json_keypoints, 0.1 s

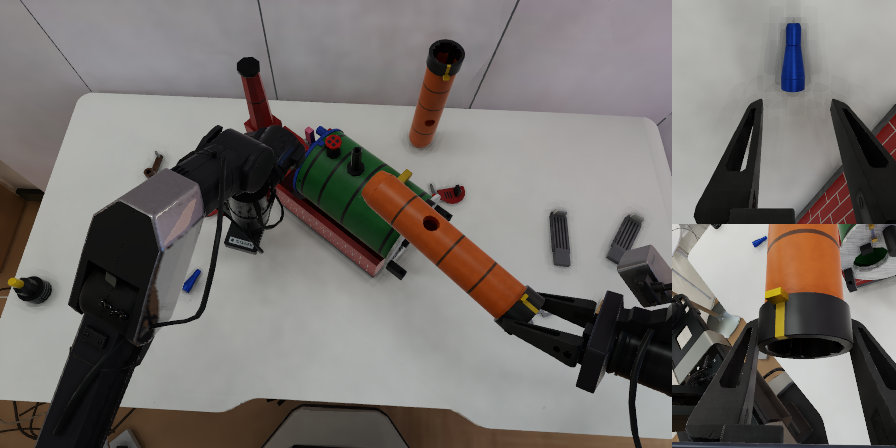R 249 -191 259, 42 81 -42, 64 -59 -49, 54. L 414 161 47, 4 15 -99, 98 -20 1, 44. Camera 146 11 729, 39 1 -92, 4 -100 0
{"right": {"points": [198.7, -287.6, 309.0, 224.9, -169.1, 276.8, 272.3, -212.3, 240.5]}, "left": {"points": [408.7, 143.4, 165.8, 444.7, 154.9, 47.6, 382.4, 167.6, 46.9]}}

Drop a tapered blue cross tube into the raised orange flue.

{"right": {"points": [198.9, -287.7, 309.2, 238.4, -181.2, 267.0, 259.4, -200.4, 250.9]}, "left": {"points": [409.0, 147.1, 146.1, 444.3, 158.7, 27.7, 382.8, 171.5, 27.3]}}
